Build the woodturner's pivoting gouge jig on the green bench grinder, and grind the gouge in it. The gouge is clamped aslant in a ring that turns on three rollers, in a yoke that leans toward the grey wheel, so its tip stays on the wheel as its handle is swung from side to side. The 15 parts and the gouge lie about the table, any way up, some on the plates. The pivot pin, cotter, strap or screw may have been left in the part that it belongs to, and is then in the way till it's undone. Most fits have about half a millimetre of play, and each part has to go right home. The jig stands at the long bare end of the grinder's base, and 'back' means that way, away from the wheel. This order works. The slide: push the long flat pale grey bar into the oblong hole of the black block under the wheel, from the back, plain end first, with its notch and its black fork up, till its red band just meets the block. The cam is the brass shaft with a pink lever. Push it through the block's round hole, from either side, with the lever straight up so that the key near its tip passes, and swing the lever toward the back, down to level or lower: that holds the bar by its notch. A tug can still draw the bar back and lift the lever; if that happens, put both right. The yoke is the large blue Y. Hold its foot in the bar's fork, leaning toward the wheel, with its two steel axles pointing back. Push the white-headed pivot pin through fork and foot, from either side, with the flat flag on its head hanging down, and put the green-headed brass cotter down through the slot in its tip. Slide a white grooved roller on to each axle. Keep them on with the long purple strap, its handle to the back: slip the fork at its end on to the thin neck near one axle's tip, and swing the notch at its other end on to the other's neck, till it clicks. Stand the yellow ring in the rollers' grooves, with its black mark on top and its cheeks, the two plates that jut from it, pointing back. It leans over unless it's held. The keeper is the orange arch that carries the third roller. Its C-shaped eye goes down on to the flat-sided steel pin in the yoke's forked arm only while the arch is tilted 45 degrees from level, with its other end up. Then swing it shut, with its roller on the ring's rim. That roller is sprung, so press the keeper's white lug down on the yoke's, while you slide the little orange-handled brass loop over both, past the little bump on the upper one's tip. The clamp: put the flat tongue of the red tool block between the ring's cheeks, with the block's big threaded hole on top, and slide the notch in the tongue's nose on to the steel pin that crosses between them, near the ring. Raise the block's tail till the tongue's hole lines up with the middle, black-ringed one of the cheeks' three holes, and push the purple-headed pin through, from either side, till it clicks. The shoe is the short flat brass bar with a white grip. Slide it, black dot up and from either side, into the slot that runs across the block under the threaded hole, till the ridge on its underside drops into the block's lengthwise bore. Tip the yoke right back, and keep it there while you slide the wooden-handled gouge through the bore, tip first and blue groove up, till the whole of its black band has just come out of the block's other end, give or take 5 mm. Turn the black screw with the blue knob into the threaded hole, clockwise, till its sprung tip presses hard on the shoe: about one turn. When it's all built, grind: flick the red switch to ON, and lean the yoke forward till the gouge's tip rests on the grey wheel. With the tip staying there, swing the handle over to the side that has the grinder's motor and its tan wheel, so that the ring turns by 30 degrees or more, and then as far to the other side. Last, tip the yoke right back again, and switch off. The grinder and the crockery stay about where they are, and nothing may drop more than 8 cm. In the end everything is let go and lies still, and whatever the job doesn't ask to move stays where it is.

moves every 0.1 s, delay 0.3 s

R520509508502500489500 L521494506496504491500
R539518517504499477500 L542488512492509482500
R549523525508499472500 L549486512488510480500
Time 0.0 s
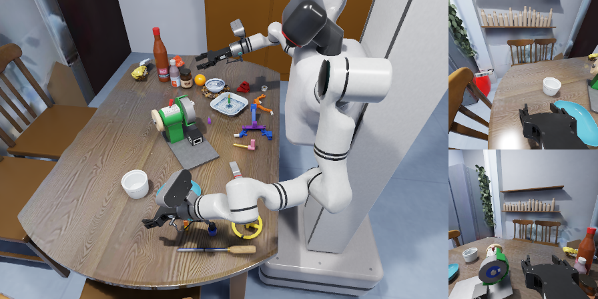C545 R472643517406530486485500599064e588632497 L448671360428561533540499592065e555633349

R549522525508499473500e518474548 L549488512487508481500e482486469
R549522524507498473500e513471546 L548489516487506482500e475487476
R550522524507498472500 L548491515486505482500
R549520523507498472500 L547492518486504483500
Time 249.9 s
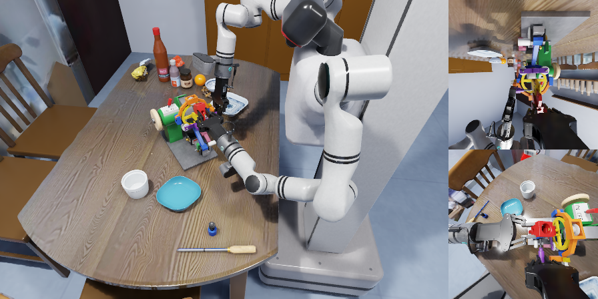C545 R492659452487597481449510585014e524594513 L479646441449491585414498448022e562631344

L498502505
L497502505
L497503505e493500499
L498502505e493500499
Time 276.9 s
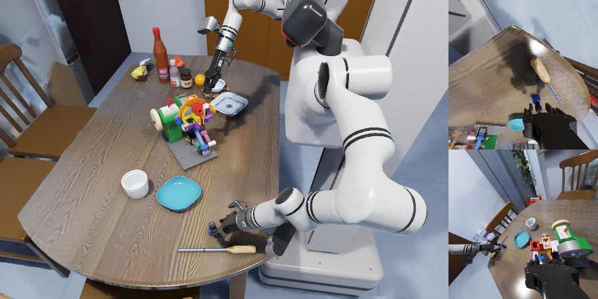C545 R483639458463571440453542578022e555597536 L493691357449580532443496418040e555583304

hold
hold
hold
hold
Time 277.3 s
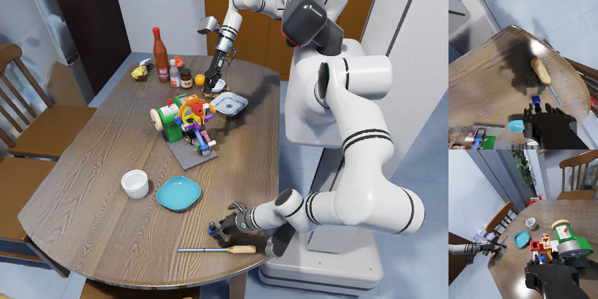C545 R483639458463571440453542578022e555597536 L492691357449580531444496417040e554585305

hold
L498502500500498500500
L497504501500497500500
L496505503500497500500
L496505503500497500500
L496505503
L497505502500498500500
L497505502
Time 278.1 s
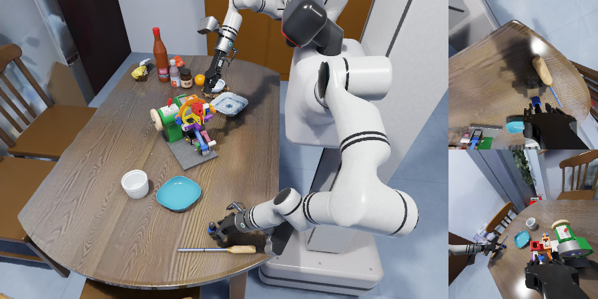C545 R483639458463571440453542578022e555597536 L491693358448580529447496415040e553586305

L496506502
L496506502
L497505503
L497505503
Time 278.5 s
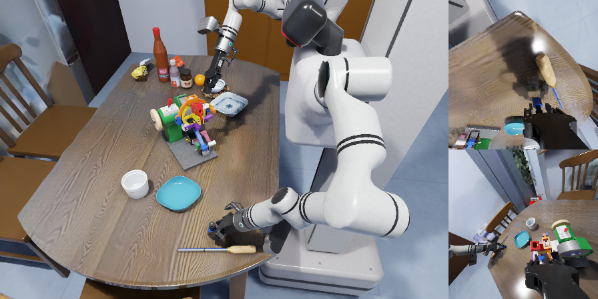C545 R483639458463571440453542578022e555597536 L490695358447580528449496414040e552589306

L496505501
L497505501
L498504502
L499502502
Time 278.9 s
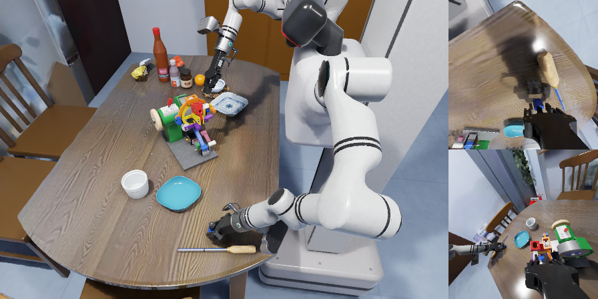C545 R483639458463571440453542578022e555597536 L488697359447580528449496414040e550591307

hold
hold
hold
L501500500500499500460
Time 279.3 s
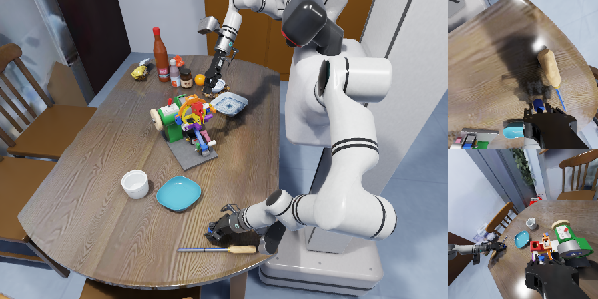C545 R483639458463571440453542578022e555597536 L488698360447580528449496414040e550592307

L500500500500499500460
L501501500500500500473
L501501500500500500474
L501500500500500500474
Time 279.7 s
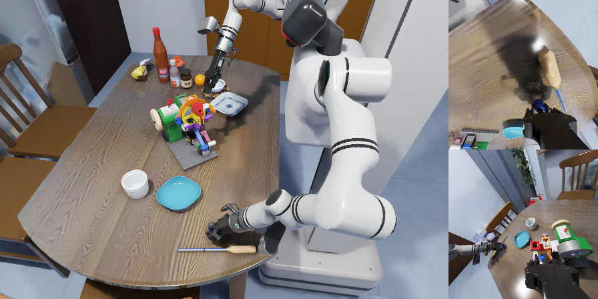C545 R483639458463571440453542578022e555597536 L488698360447580528449496414027e550592307

L501500500500500499474
hold
hold
hold
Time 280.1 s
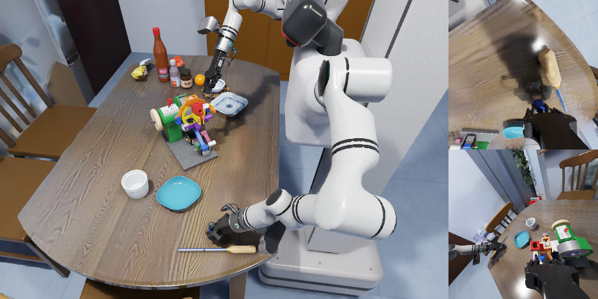C545 R483639458463571440453542578022e555597536 L488698360447580528449496414027e550592307

hold
R500488480496499496513 L500490500501499500490
R501476461491499491513 L500479501503499499490
R501472447488498489509 L499472503508497496490
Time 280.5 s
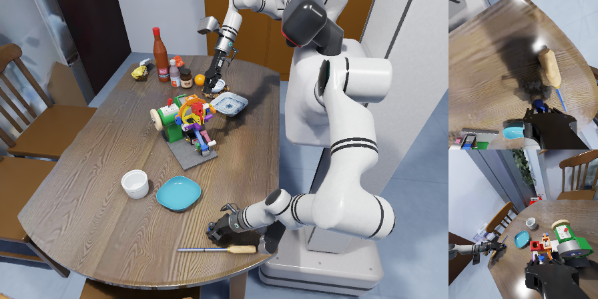C545 R483639457464571439454543578023e551596535 L488698360448580528449497414027e549590307

R502477446488498487500 L498469505513496494490
R502484444488498486500 L498467510519495490490
R503489442488498485500 L500468512524493486490
R504496448489497486500 L498467515526491483490
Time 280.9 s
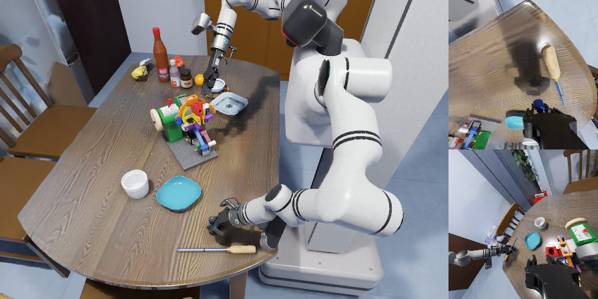C545 R483630441474567430462560571034e542596530 L488688362451579536453510413027e548583305

R504499454490497488500 L498466519527490480490
R503502468493498491500 L497466521526490478490
R503501477495499494500 L496467522525490477490e496507501
R502500489497499497500 L496467524524491476490e498515501
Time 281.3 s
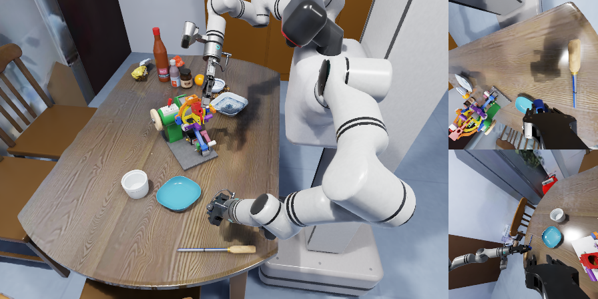C545 R484629422489559420475576560034e532598520 L488675369464572559473553419027e547575304

R501499495 L503473523523492475490
R500499498 L499471526523491473490
R501499498 L497470527522492472490
R501499498 L497470528522493471490e487524508
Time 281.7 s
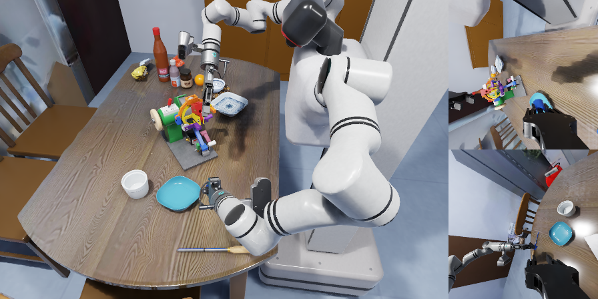C545 R484630417493556418478580557034e529600516 L488661379478556580516583446027e541578306

R500499498 L497470529521494470490e491529508
L499473530520495469490
L498473530520495468490
R500498498 L496473532520496468490
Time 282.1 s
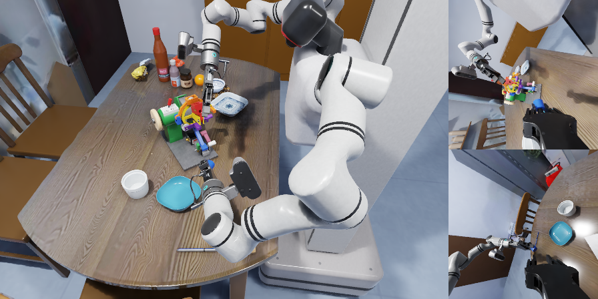C545 R485630416493556418478580556034e529600516 L486651388488539591554580473027e535583309

R500498499 L496474533519496468490e493532515
R500499499 L496477531517497472490e499533514
L498484525514498476490
L499490518510499483490
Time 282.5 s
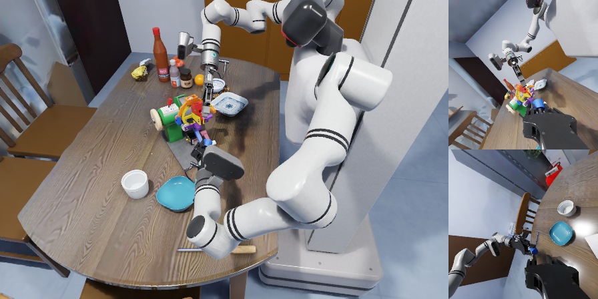C545 R484629416493556418478580556034e529600516 L484639401494517598588548497027e530592313

L498491513507499490490e503517508
L499496506503500495490e506513505
L501500502
hold
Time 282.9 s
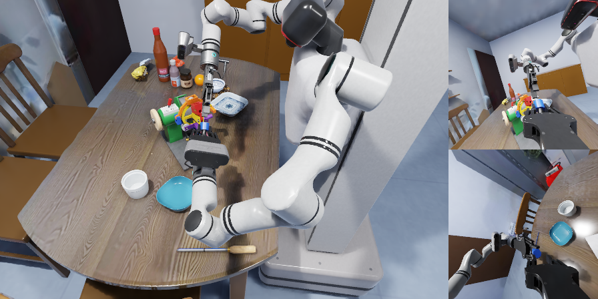C545 R484629416493556418478580556034e529600516 L484634408495503600597523505027e530600317

hold
hold
R500501497501501500500
R500502494
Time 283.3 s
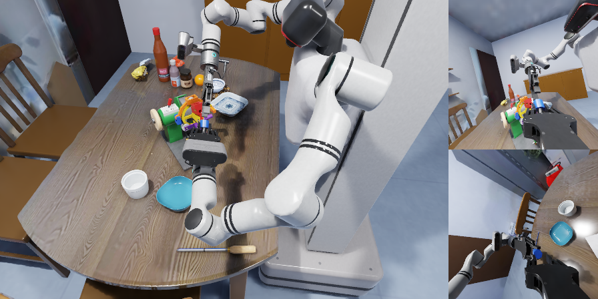C545 R484629416493556418478580556034e529600515 L484634409495502600597523504027e531603318

R500502494
R500503494
R499504494501501499500
R499504495
R499503495
